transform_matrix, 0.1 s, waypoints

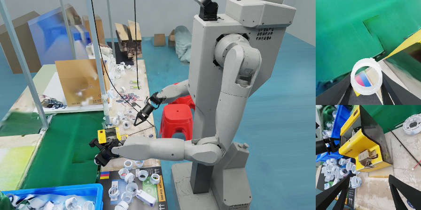R 460 -54 144, 70 48 -54, 0 -75 -67, 71. L 664 167 101, 52 -39 -76, -54 -84 6, 44. Base. Camera 459 1026 1024, -11 -82 -56, -99 13 0
right matrix: 0.716 -0.003 0.698 0.460 -0.467 -0.745 0.476 -0.054 0.518 -0.667 -0.535 0.144; gripper: 0.071
left matrix: 0.661 -0.541 0.520 0.664 -0.383 -0.839 -0.386 0.167 0.646 0.056 -0.762 0.101; gripper: 0.044
base: 0.000 0.000 0.000

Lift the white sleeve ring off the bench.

right matrix: 0.706 -0.029 0.707 0.479 -0.412 -0.830 0.377 -0.061 0.576 -0.557 -0.598 0.134; gripper: 0.072
left matrix: 0.744 -0.452 0.493 0.699 -0.356 -0.892 -0.280 0.176 0.566 0.033 -0.824 0.075; gripper: 0.036
base: 0.000 -0.001 0.000
